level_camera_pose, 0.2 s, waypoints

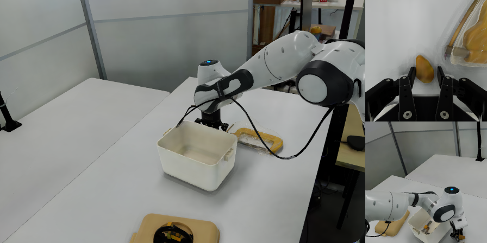R 63 773 1014, 0 100 -1, 91 0 -42, 44. Camera 787, -4 55 83, 100 7 0
R516693504500600499591500458044

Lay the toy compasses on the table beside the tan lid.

R516684503500600500591500458044
